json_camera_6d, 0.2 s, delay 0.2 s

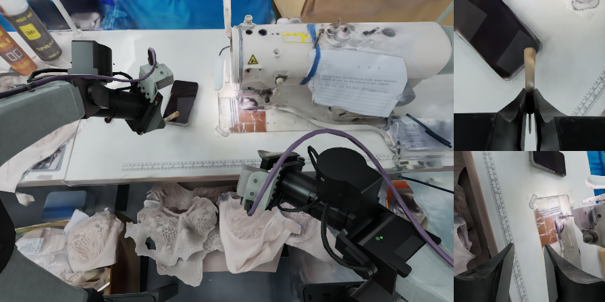R 66 24 493, -71 -35 62, 22 -94 -27, 36. L -166 -73 606, 57 -4 82, 61 69 -39, 8. Camera 575, 2 -44 -90
{"right": {"position": [0.066, 0.024, 0.493], "rotation": [-0.671, 0.055, -0.740, 0.223, -0.936, -0.272], "gripper": 0.036}, "left": {"position": [-0.166, -0.073, 0.606], "rotation": [0.550, -0.725, -0.416, 0.610, 0.688, -0.393], "gripper": 0.008}}

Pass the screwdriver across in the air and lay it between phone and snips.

{"right": {"position": [0.066, 0.024, 0.493], "rotation": [-0.671, 0.055, -0.740, 0.223, -0.936, -0.272], "gripper": 0.036}, "left": {"position": [-0.209, -0.120, 0.617], "rotation": [0.344, -0.854, -0.391, 0.868, 0.448, -0.215], "gripper": 0.000}}
